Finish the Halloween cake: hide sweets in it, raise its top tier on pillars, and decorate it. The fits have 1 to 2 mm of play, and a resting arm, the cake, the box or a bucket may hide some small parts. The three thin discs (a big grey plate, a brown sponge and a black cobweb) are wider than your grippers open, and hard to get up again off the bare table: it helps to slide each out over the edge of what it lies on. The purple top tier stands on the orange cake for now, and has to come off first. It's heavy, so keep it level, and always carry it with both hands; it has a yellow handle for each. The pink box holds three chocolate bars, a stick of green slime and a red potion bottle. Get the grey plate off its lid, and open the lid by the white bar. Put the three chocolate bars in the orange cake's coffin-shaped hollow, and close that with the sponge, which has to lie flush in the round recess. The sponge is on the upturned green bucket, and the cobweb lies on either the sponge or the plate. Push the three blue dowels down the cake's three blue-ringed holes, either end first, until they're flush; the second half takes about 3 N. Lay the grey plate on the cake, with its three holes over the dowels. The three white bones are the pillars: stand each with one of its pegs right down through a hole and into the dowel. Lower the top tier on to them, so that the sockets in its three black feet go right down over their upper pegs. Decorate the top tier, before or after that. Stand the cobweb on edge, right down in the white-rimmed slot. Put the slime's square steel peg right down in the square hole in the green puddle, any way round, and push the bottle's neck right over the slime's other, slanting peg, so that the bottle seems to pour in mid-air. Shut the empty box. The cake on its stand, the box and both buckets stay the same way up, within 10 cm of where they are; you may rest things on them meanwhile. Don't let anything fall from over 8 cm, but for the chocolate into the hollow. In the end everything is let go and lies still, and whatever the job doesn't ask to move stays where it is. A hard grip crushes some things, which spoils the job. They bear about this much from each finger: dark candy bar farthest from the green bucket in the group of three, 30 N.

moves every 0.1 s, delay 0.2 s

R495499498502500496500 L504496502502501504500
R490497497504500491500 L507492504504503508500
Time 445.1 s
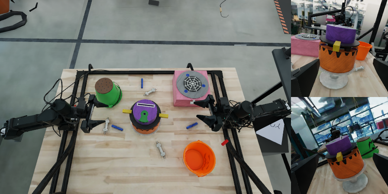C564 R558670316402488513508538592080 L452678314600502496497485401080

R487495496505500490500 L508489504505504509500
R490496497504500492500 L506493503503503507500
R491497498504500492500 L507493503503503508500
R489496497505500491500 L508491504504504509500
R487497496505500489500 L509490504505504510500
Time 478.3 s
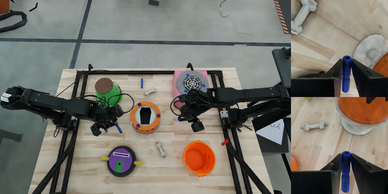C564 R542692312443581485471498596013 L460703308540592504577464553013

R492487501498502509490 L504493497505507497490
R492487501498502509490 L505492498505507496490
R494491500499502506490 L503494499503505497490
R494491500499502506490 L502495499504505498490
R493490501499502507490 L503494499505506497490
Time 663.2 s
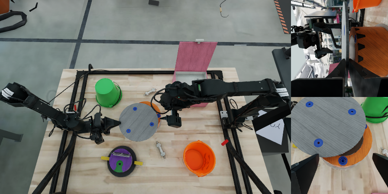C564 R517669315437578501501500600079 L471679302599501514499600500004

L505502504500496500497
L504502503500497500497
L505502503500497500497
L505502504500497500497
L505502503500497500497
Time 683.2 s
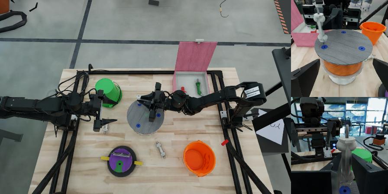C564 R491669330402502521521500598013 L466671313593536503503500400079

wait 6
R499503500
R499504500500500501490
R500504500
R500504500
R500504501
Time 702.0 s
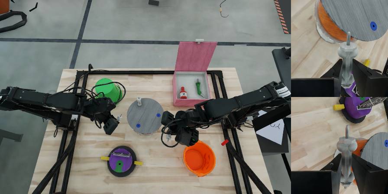C564 R525678292442581489423450539013 L467682304561579493549456424013

R499493506495507505490 L508487499505505493490
R498493505494507505490 L508487498505506492490
R498492505494507506490 L509487499506506491490
R498493505495506505490 L507490498505505493490
R498493506494506505490 L508490499505504493490
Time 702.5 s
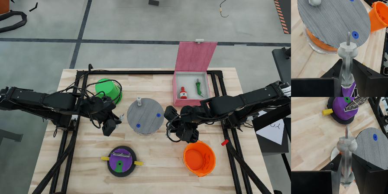C564 R525674294434574489432448552013 L471676303570571493535457416013

R498493506493506506490 L509489499506505492490
R497492507493507507490 L510488498507506491490
R497495504495505505490 L507492499505504493490
R498495505494505505490 L507494499505504493490
R497494507493507506490 L510492499507505491490
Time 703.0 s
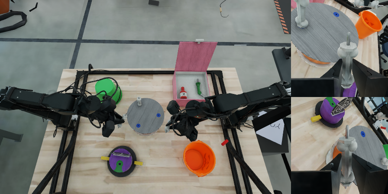C564 R524671297426566489444448564013 L475671302578562493521462410013

R496494508492508507490 L511490498508505490490
R495493508491508508490 L512491498509505489490
R495493510490508508490 L513494499509505489490
R496494508492506507490 L511495499507505490490
R496496508492506507490 L511497498508505490490
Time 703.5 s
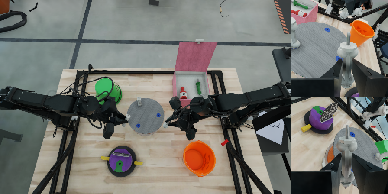C564 R522668301417555491459452578013 L481667302587548492508471404013

R495496509490507508490 L513498498509505488490
R496496508491506507490 L511500498508503491490
R496497507492505507490 L511502499507503491490
R495497508491505508490 L511503498508503489490
R495498507491505508490 L510503499508503490490
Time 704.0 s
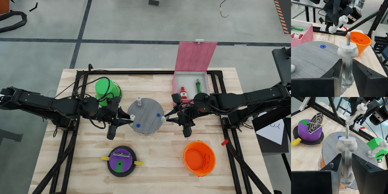C564 R520667305410544493473459587013 L487666301594534491497483402013

R496498507492504507490 L508503498508503491490
R496499506493504506490 L507506499507502491490
R496499506492504506490 L507506499506501491490
R497499505493503506490 L506504499505501493490
R497501505494503505490 L503503500503501497490
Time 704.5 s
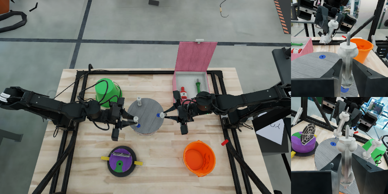C564 R518666309405531494484470594013 L491668301598518490491497400013

R497500505493503506490
R497501505493503506490
R497500506494503506490
R498500504496502503490
R498501503496501503490
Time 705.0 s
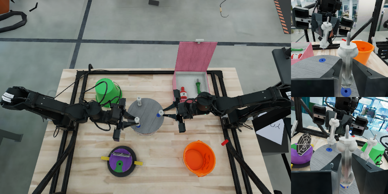C564 R517667311402521497492479598013 L492669301598516490490500401013

R498501503495501504490
R498502504494502505490
R498501503494502506490
R498502503494502505490
R498501504494502505490
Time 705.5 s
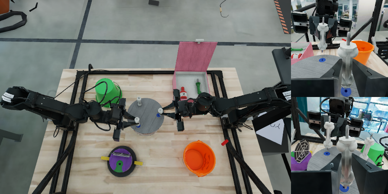C564 R516668313401513498496487599013 L492669301598516490490500401013

R498503504494502505490
R498503504494502506490
R498503504494502505490
R498501504495501505490
R499501502497501503490
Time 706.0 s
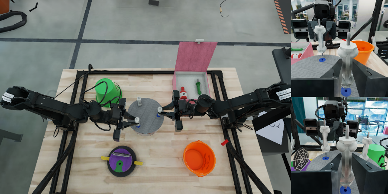C564 R515669314400504500500497600013 L492669301598516490490500401013

hold
hold
hold
hold
hold
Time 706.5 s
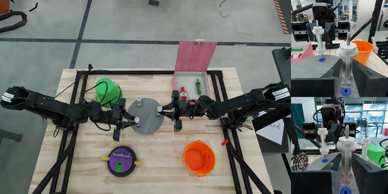C564 R515669315400501501501500600013 L492669301598516490490500401013

R500502499 L500502500
R500504500 L500503499
R500505500 L500505499
R500504500 L501505499
R500503500 L501505500
R500503500 L500505500
R500503500 L500504500
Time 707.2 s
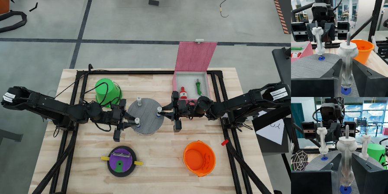C564 R515671315400501501501500600013 L492671300598516489489500401013

R500504500 L500505499
R500504500 L500505499
R500504500 L500505500
R500505500 L500505500
R500504500 L500504500
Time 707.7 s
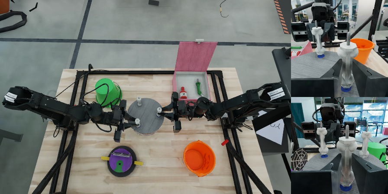C564 R515673315400501501501500600013 L492673300598516489489500401013

R500503500 L500505500
R500504500 L500504500
R500505500 L500504500
R500503500 L500503500
L499502499
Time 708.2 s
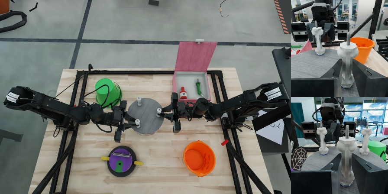C564 R515675315400501501501500600013 L492675300598516489489500401013

hold
hold
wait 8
R500500500500500500518 L500500500500500499518
R500500500500500500518 L501500500500500499518
R500500500500500500515 L500501500500500500515
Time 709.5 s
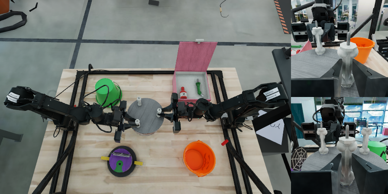C564 R515676315400501501501500600014 L492676300598515489489500401014

L500497500
hold
hold
hold
R506499500 L495498501
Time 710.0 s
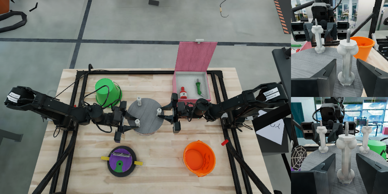C564 R515676315400502501501500600029 L492676300598516489489500401029

R512500500 L489499501
R515501500 L486500501
R514501500 L487499501
R511501501502500498500 L487500498
R508501502504501497500 L487503494499500501500
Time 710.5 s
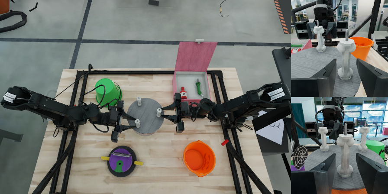C564 R520676315400501501501500600029 L487675301598515489489500401029

R507501503505502496500 L487503492
R508502504505502497500 L488503493500499502500
R507502503505502496500 L488503492
R507502502505501497500 L489503493
R505502502505501497513 L490503492499500501540
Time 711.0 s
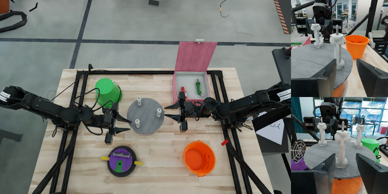C564 R524676316400506504503493600029 L481676297598517490489500401029

R504501504504501497513 L490504490499500501540
R504501504504501496508 L490504489499500501533
R504502504505501496500 L491505490500499501514
R504501504505501497500 L491504490500499500505
R504501503505501497500 L490504490499500500500
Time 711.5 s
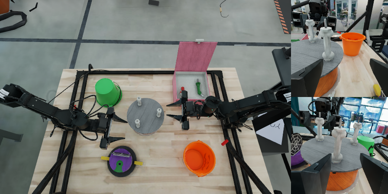C564 R526676318401512506504485599041 L476677292598518490489499401074

R504501503504502497500 L490504489
R503501502503501498500 L493503492
R503501503503501498500 L493504493500499501500
R504501504504501497500 L492504492
R504502503504501496500 L491505489
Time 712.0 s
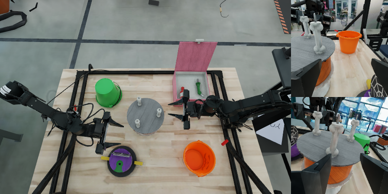C564 R528676320402515509506479598041 L472679287598518489489499401074

R504502503505500496500 L491504490
R504501504505500497500 L490504490
R504502504505501497500 L490505490
R504502504504501496500 L490503490
R503501502503500497500 L493503493
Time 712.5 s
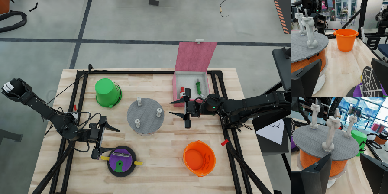C564 R530677322403520512505470595041 L468681282598518490490500401074

R503501503503500498500 L493503492
R504502503503501497500 L492504491
R505503504504501496500 L490505490
R504502504504500496500 L491505491
R504502505505500497500 L490505490
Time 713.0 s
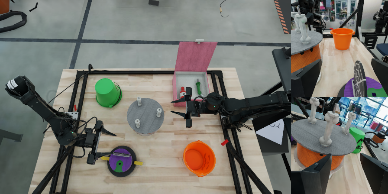C564 R532678323404525514504465594041 L463682277598518490490500401074

R504501504505500497500 L490504489
R505501504504501496500 L490505490
R503501502503501497500 L493503493
R503502503503500497500 L493503493
R504502504504500497500 L492503491
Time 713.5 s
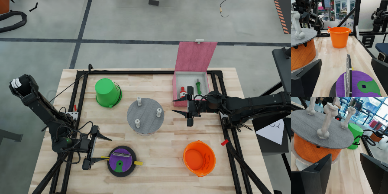C564 R534678325406530517503458591041 L459684272598517490490500401074

R505502504504500496500 L491504489
R504502503504500496500 L491503490499499499500
R504502504504500496500 L491504490
R505502505504500496500 L490504489
R505501504504500496500 L491504489500500499500
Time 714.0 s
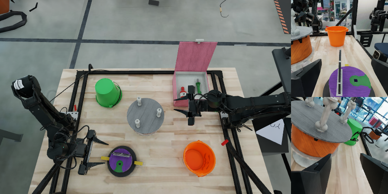C564 R536679327408534519500452588041 L454685267598516491490500400074

R503501503503500497500 L493503492
R503501503503500497500 L494502493
R504502503503500497500 L492503491500500499500
R504502504504500496500 L491504489
R504502504504500496500 L491503489500500498500
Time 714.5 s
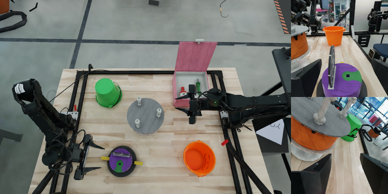C564 R538679329410538521498448585041 L451687262598515490490501400074

R504502504504500496500 L491504489
R505503504504500496500 L490504489499500498500
R505502504504499496500 L491503489
R503502503503500497500 L493503493
R505501505504499494500 L497501497
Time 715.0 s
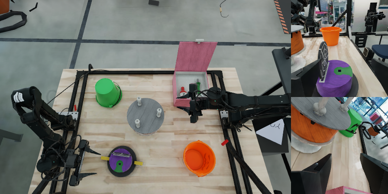C564 R540680331413543524493442581041 L446689257599511490490500401074

R509503509507499491500
R511505512509499489500
R510506509508498489500
R511505510507498489500
R511505509507497489500
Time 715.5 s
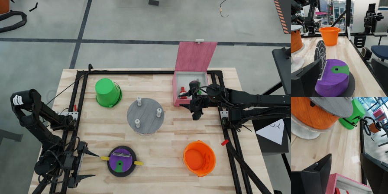C564 R544682335419552528483435574041 L445689256599511490490500401074

R511505509507496489500
R511506510507496489500
R511505510506497489500
R511505510506496488500
R510505509506495488500
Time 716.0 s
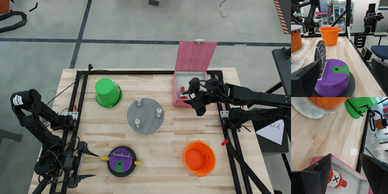C564 R550684340429564530466432565041 L445689256599511490490500401074

R511505509505495488500
R511505509504495488500
R511505510504495489500
R511505510504495489500
R507503506503497493500
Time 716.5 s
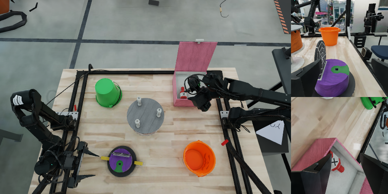C564 R555686345441575530448436556041 L445689256599511490490500401074

R507503505502496492500
R509504507502495490500
R511505510502493488500
R507503506501496493500
R507503506501495494500
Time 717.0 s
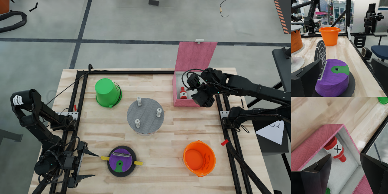C564 R559688349451582529433443548041 L445689256599511490490500400074

R509504507501494491500
R511504510501493489500
R507503505500495493500
R508503506500495493500
R509504507499493491500
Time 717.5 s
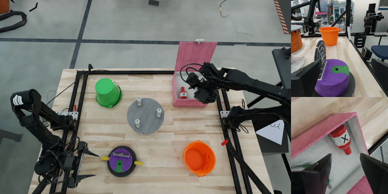C564 R563689352460588526422452541041 L445689256599511490490500400074

R512505509499492490500
R507503506499495493500
R507503506499494494500
R509503508498493492500
R511505509498491491500
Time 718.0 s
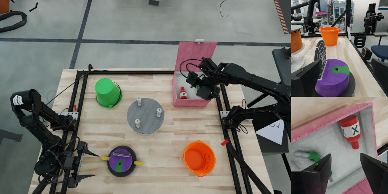C564 R566691355469593521413463534041 L445689256599511490490500400074

R507503505498494494500
R507503505498494495500
R508504506497493494500
R508504507497493494500
R507503506497494494500
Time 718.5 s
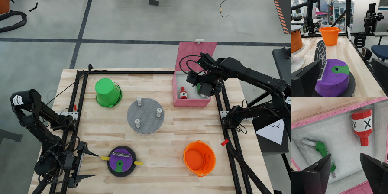C564 R571693359479597514406476524041 L445689256599511490490500400074

R505502504498496496500
R504502503498495497500
R505503504497495497500
R505503504497495496500
R504502503498496497500
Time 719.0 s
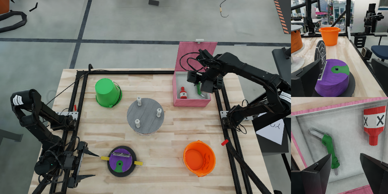C564 R573694362485598508403483516041 L445689256599511490490500400074

R503502503498496497500
R504502504498496497500
R504502503498496497500
R502501501499498498500
R502501502498498499500
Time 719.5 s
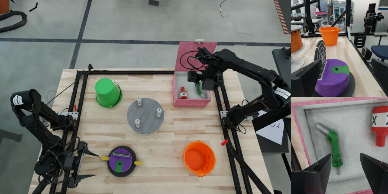C564 R575695363489599503401489510041 L445689256599511490490500400074

R503502502497497498500
R504503503497496498500
R503503502497495498500
R503503503497495498500
R502502502497496498500
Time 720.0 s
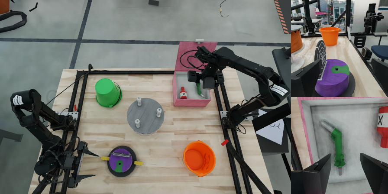C564 R577696364492600499400492506041 L445689256599511490490500400074

R503502502497496498500
R503502502498496498500
R502501501
hold
hold
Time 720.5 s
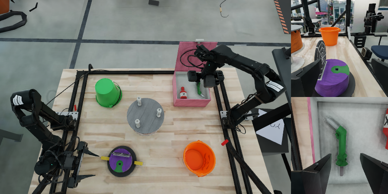C564 R578697365495600495400495499041 L445689256599511490490500400074

hold
R500506499500501500485
R500512498500501500485
R501516497499502500491
R501515497
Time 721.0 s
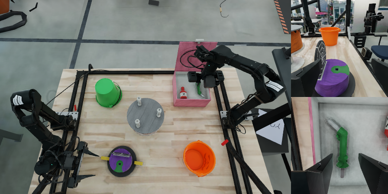C564 R578699365495600494400495500028 L445689256599511490490500400074

R501513498500502500500
R500513499
R500514499
R500514500
R500514500
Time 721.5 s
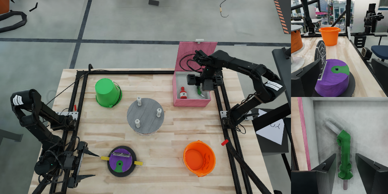C564 R578706364495600494400495502027 L445689256599511490490500400074

R500509500500500500473
R500504499500500500473
R500500499500500500484
R501500499499500500487
R501500500500500500487
